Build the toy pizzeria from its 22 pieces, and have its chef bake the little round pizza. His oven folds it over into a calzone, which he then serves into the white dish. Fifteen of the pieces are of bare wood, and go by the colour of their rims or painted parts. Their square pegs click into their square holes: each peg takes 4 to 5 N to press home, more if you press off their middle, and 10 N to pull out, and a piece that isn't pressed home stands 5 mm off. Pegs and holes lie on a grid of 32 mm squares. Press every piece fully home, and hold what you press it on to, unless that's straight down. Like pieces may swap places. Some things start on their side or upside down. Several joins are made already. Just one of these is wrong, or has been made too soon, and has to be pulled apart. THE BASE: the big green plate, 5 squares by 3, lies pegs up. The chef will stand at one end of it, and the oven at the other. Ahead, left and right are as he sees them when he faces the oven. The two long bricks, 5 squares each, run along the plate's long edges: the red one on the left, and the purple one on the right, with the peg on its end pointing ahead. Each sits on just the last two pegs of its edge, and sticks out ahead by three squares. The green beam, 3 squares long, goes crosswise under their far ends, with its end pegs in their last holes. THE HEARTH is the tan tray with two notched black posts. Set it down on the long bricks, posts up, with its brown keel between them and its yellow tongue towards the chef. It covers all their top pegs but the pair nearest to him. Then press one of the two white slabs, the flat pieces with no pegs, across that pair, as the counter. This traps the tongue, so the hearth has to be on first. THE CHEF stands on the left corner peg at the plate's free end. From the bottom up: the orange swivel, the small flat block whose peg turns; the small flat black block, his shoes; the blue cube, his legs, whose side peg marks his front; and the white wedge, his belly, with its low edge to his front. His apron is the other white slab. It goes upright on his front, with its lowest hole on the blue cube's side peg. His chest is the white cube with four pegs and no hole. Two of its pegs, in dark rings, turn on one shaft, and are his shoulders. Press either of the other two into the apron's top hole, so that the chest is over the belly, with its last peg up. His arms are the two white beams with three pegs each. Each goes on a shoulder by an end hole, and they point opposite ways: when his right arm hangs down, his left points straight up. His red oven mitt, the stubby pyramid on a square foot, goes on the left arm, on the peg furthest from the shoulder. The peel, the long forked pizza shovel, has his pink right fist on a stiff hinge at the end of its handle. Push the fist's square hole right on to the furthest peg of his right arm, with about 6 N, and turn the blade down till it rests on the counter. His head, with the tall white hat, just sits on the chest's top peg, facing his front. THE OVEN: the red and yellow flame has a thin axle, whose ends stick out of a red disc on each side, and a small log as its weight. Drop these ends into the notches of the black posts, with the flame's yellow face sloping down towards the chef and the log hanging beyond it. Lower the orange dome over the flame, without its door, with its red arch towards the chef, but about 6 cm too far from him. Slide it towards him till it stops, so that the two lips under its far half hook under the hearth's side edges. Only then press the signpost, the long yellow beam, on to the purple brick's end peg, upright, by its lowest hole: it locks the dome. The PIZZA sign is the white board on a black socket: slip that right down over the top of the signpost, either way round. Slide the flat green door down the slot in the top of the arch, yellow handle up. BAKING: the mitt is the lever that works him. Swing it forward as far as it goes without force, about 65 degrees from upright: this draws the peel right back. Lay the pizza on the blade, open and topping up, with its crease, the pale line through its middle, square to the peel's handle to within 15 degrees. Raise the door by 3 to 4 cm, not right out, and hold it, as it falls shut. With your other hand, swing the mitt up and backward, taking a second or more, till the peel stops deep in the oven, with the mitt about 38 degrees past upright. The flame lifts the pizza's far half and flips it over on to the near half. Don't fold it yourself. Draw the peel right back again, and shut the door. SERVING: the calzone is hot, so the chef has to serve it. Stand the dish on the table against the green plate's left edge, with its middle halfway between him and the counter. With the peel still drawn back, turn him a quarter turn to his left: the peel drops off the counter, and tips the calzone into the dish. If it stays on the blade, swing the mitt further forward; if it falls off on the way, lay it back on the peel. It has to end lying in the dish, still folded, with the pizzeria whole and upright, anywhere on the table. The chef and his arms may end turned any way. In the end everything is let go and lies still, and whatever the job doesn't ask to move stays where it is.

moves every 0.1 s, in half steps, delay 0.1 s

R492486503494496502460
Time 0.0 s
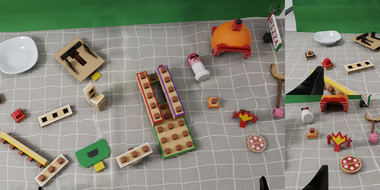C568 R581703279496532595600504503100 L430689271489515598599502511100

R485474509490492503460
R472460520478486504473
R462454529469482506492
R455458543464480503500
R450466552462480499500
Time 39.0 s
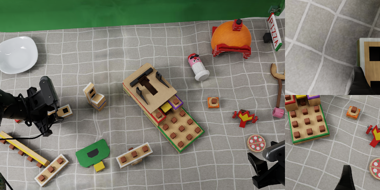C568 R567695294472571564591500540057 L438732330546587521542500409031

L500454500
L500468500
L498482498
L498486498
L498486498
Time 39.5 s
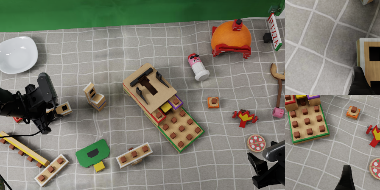C568 R567695294472571564591500540057 L438728330546586521542500409031

L498486498
L498486498
L498486498
L498486498
L498488500
L498492500
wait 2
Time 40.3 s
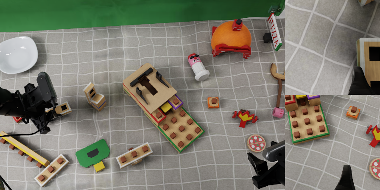C568 R567695294472571564591500540057 L438727330546587521541500409031

hold
R496496506497504508540 L504478494500498498490
R489490513497508516540 L511458487502496496490
R483484519494512524527 L520438477502494494490
R476476526494516528508 L526430470501492492490
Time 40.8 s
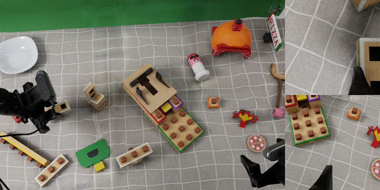C568 R566694295470570565592505538098 L438720329546586523542502409031

R474480526492516529500 L530432468499492490490
R474480528492516529500 L546438479499490484490
R476480528492516531500 L559444492500488478490
R474478530490516531500 L570446501500486474490
R474478530490518531500 L575450512500484470490
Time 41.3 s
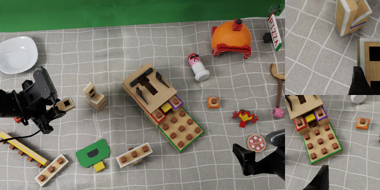C568 R561690299463567565593525527099 L447706326551581528548500412031

R474480530490518531500 L579456518500484468490
R474482530490518529500 L578460524500482468490
R472480530488516531500 L578460530500482468490
R472480530488516531500 L578462536500480468490
R474482528488516529500 L571464537500480470490
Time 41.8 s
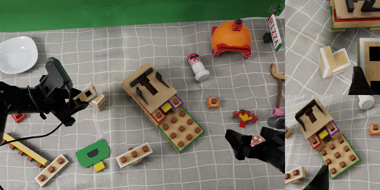C568 R556687304458564564588545514099 L464698329564570532555488417031

R472484528488516531500 L571462539498480468490
R470482530486518533500 L571462539496480468490
R472482528488516529500 L563470537496482470490
R470482530486516531500 L564470535494480468490
R470482530484516531500 L568466535493480465490
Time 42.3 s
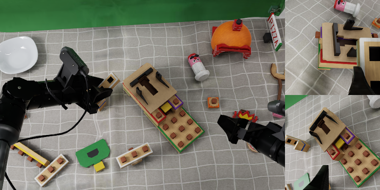C568 R551685308453562563580560500099 L477691333573558537558476423031

R474484528486514527500 L558470532492482471490
R470484528486516529500 L560468530490482469490
R466484530484516533500 L564466529488482467490
R472486526486514527500 L552474526490484471490
R470486528484516529500 L554472524486484469490
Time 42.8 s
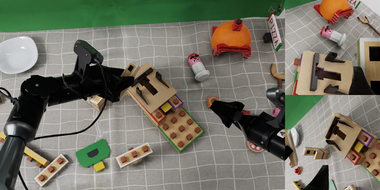C568 R545682314447559561564575484099 L492683337580543541558457431031

R466486532480518533500 L558468524484482467490
R459484535477520538500 L555472522484484469490
R457484535475520540500 L545476519486486473490
R455484533475520540500 L523488518491488483490
R455486533473520540500 L509498515495492492490
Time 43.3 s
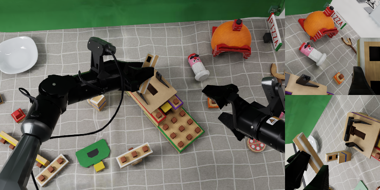C568 R538680319442555560545583467099 L502678339584533543554442439031

R453486533471520540500 L501502514498494496490
R453488533471520540500 L497504514498494498490
R453490533471518540500 L497504514498494498490
R454490531471518540500 L497504514498494498490
R454490529469518538500 L497504514
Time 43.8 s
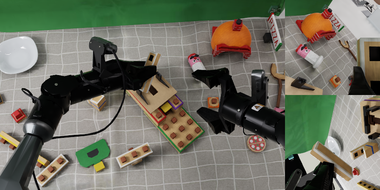C568 R528677325436550558514582444099 L503677339584532544554440441031

R454492529469518538500 L497504512
R452494529469518538500 L497504512
R452496529467518538500 L497504510
R452496527467516538500 L499504508
R452496525467516536500 L499504508
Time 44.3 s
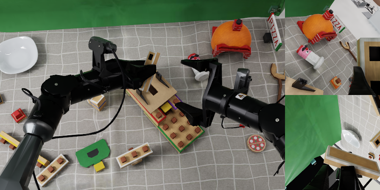C568 R519677330431546556487568428099 L503678340584531545554440441031

R467498518478512524500 L500504506
R469498516478510522500 L500502504
R471498516480508521500 L500502504
R469498516480508521500 L500502504
R473502514485506515500 L500502504
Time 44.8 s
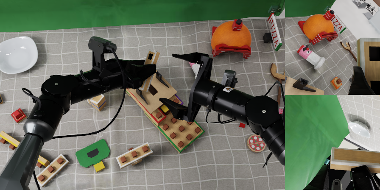C568 R512677333428544554472553420099 L503678340583531545554439442031

R479504513491504509500 L500502504
R481506513496502506500 L500502504
R483504515496502506500
R481504515
R485504513
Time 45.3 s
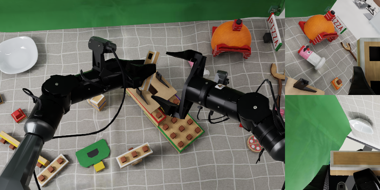C568 R509678334428543554468549419099 L503678341583531546555439442031

R489502507
R492500505
R494498506
R494500504
R496500504
R496500504
R496500504
R496500504
R496500504
R496502504
R496500502
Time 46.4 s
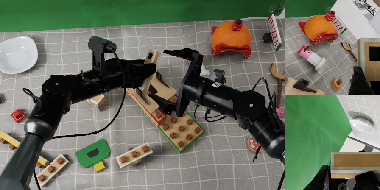C568 R508678335428543554468548419099 L503678341583531546555439442031

R496500502
hold
hold
hold
hold
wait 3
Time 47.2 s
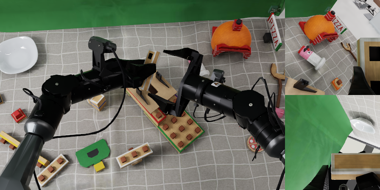C568 R508678336428543554467548418099 L503678341583531546555439442031

hold
R492504505
R485510513
R483510513
R487510513
R489508511
